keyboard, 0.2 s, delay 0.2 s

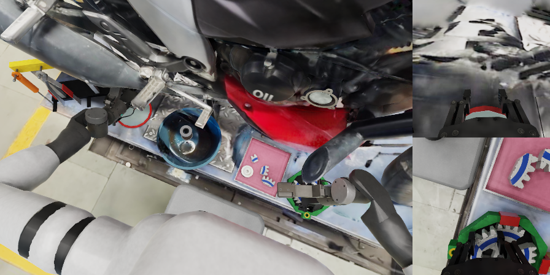R 308 868 62, -17 99 1, 5 -1 100, 33. L -254 870 469, 30 59 75, 93 1 -38, 42. Camera 904, 0 95 30, 100 0 0

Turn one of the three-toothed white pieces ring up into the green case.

R> d1 r3 w2 x33
